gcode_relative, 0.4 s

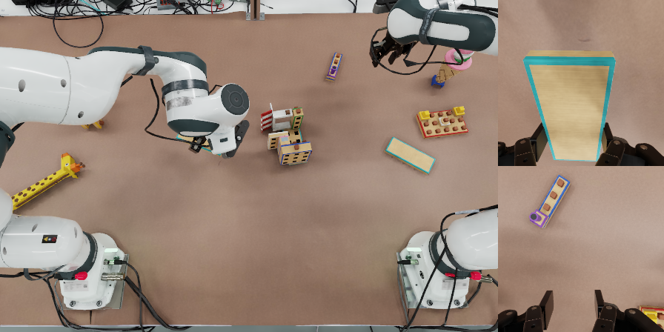R 576 -397 205, 0 1 -100, 22 -98 -1, 50. L 348 193 142, 18 38 -91, -91 42 -1, 64. Camera -89 23 1038, 35 1 -94, 0 -100 -1

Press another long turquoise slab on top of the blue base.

T1 G91 G1 X0.0 Y0.0 Z0.0 A0.0 B0.0 C0.0 S49.8
T2 G91 G1 X7.3 Y-55.1 Z12.2 A-0.1 B-0.1 C-10.2 S23.0
